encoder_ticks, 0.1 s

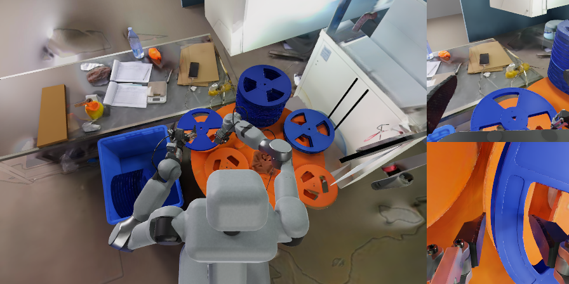R joints 7 83 -65 42 -13 13 -53, 624 34 21, 18 23 -96, 59 75 29, 47. L joints 65 -48 -21 -132 -51 34 -28, 539 210 370, 95 -15 -26, -15 -99 0, 100. Camera -136 49 1463, 46 1 -89, 1 -100 -1
2126,2998,1313,2527,1896,2193,1439,47,2783,1500,1808,547,1465,2429,1726,100

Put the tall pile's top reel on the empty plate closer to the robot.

2160,2953,1327,2608,1915,2163,1397,61,2783,1500,1808,547,1465,2429,1726,100
